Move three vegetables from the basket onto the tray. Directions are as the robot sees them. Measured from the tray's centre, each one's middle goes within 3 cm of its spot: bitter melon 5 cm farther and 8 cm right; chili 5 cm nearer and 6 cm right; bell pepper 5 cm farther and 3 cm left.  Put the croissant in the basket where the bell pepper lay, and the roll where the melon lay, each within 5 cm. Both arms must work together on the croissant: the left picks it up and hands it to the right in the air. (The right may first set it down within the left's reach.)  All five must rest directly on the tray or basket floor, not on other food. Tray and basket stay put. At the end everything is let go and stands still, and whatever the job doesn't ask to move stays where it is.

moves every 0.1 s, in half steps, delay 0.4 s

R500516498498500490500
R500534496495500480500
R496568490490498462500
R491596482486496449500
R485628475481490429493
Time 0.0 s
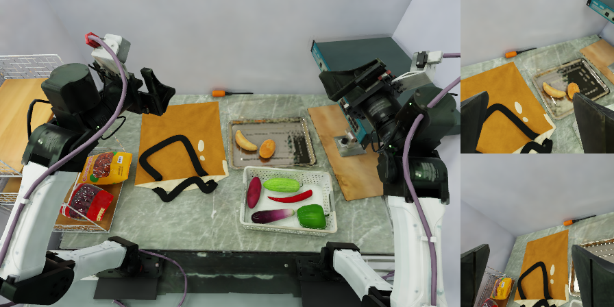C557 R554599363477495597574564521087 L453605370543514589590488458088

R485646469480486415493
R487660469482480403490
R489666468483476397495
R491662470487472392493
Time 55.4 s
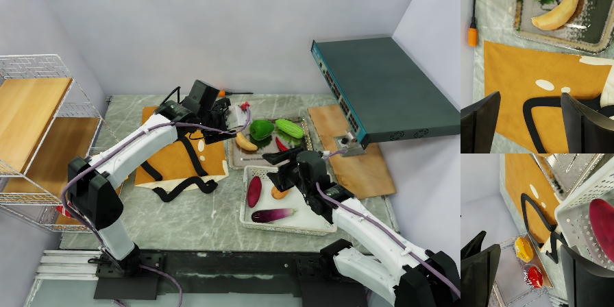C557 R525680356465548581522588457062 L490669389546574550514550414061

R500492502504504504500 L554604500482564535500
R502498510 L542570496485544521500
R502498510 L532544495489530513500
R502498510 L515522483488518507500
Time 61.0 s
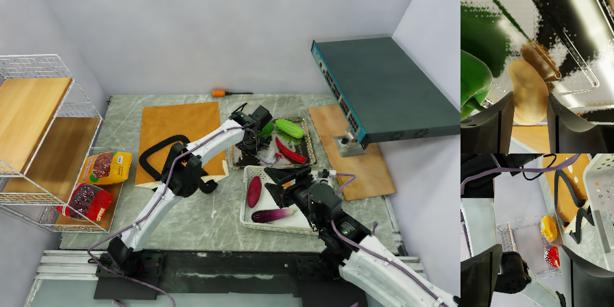C557 R523671344457526586509596475059 L514718402519594528440533427030

L502424500510500490490
L500418498510500490490
L504420500510500490490
L504428502510500490490
L504440502508500492490
L502446500508500492490
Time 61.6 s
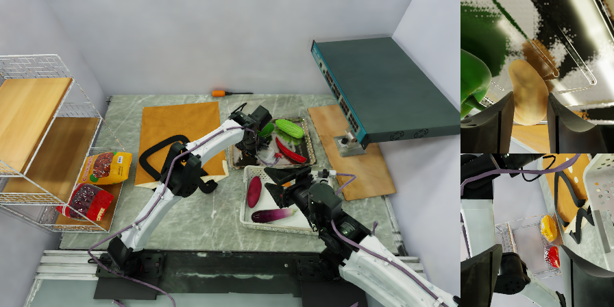C557 R523671344457526586509596475059 L514717402519594528440533427030

L504446502506500492490
L504446502506500492490
L504446504508500492490
L504452502506500494490
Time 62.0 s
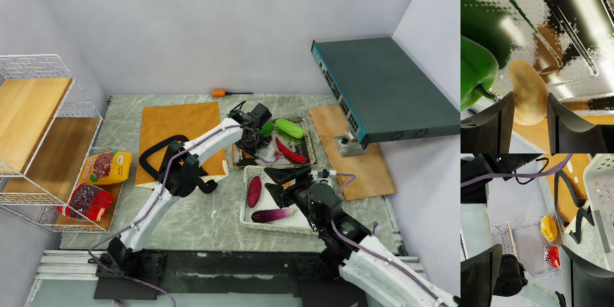C557 R523671344457526586509596475059 L514714402520594529441535427030

L502470500
L500496498
L500518498
L500520496
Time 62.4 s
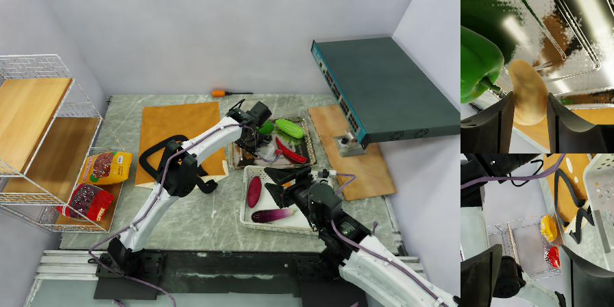C557 R523671344457526586509596475059 L514711402521593530441537428030

L498520498
L500520498
L500520498
L500520498
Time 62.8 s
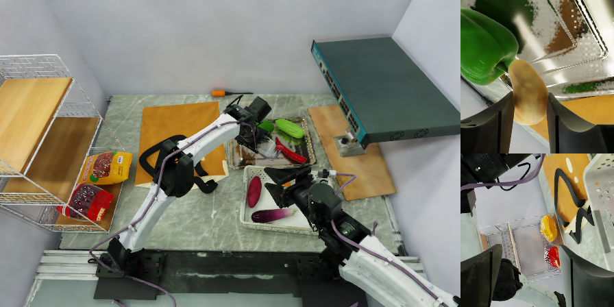C557 R523671344457526586509596475059 L514704402524591533443541429030

L498522498
L498522496
L498514498
L500504498
hold
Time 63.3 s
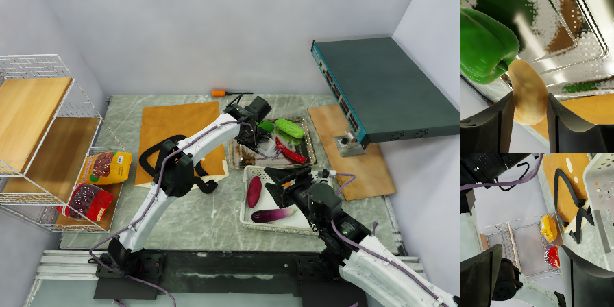C557 R523671344457526586509596475059 L514704402524591533443541429030

hold
hold
hold
hold
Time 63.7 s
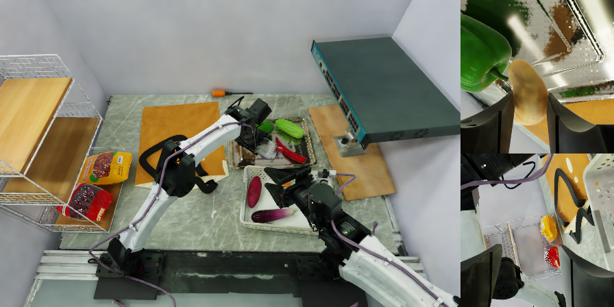C557 R523671344457526586509596475059 L514707402523592532442539428030

L500490498500494496490
L498482498500488492490
L496470496497468484490
L492456494497452474490
L488442491494428462490
L486426491494412452490
L486408493495398442490
L484400497497390436490
L482406499495388434490
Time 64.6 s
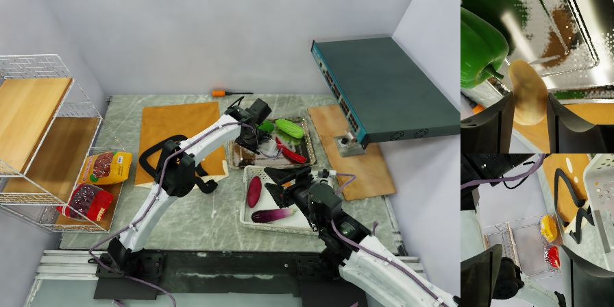C557 R523671344457526586509596475059 L513708401523592531454538420030

L480414499493388432490
L476420505493388430490
L472424505491388430490
L474418509491390426490
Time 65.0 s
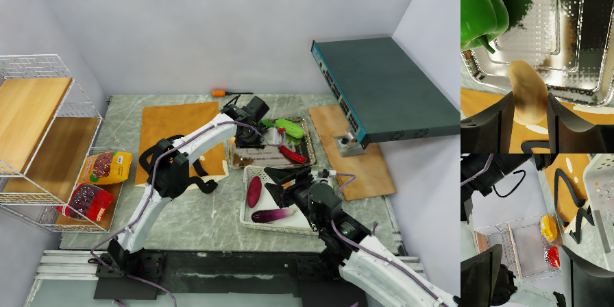C557 R523671344457526586509596475059 L511702397526590535500537407030

L478414509493390424490
L478412509492392422490
L478412509492394420490
L478414511492396418490
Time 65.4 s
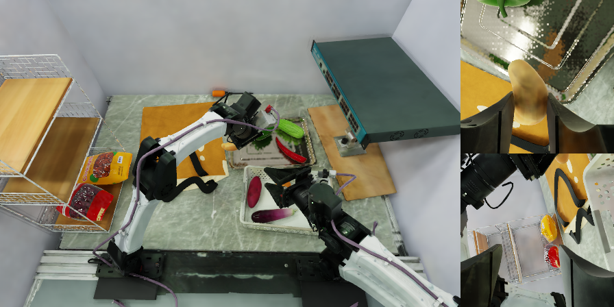C557 R523671344457526586509596475059 L506696394529586541554521418030

L477416513492396418490
L475416513492398416490
L475416513492398414490
R511472526510524510500 L473416513490400412490
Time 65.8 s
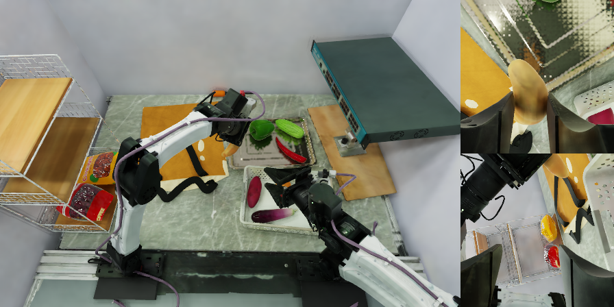C557 R523671344457526586509596475059 L501690391531582548589493454030

R520446551519548519500 L471414515492402410490
R509430572528574533500 L469416515492404408490
R500420588532594543500 L465418514492404408490
R470432597534606544500 L462420512492408408490
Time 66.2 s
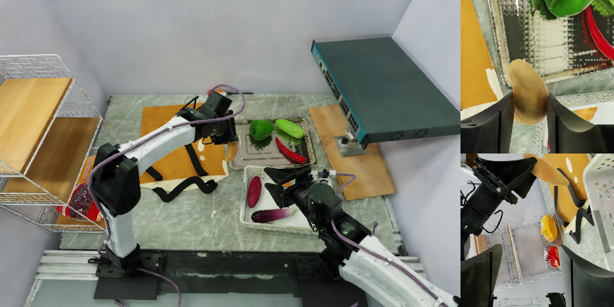C557 R523671344457526586509596475059 L496685388533577555592460500030

R455434604538616546500 L463422514492412410490
R442438599542606544500 L462432512494426422490
R444444585540590540500 L464440512497438434490
R465454560532564533500 L470454509502456456490
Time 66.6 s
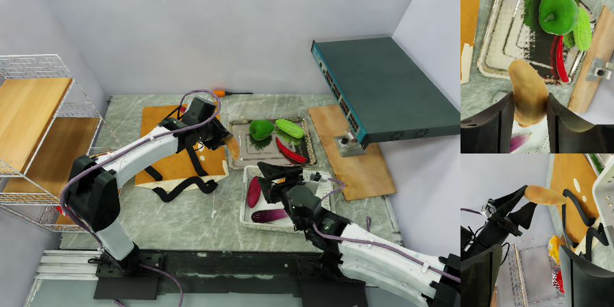C557 R518672349472522593504597478059 L491680385534572561567436537030

R476468541519542523500 L474464509507470472490
R497478520513526515500 L481470513509480484490
R506484508506518508500 L485472513512486489490
R512490501504512506500 L487472515512490493490
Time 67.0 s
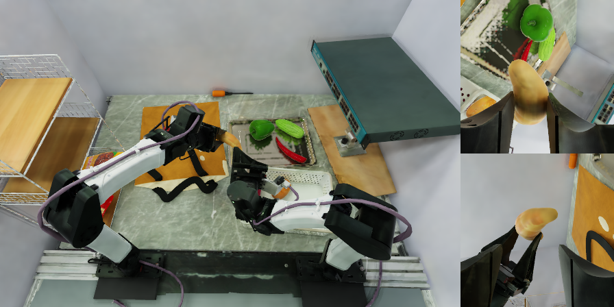C557 R500673366514509599491599493059 L487675382535565567522425562030

R512492499502510502500 L487474513512492495490
R510494500502508502500 L487474513512492495490
R508494500502508502500 L487474513512494495490
R506494500502506502500 L489476513512494497490
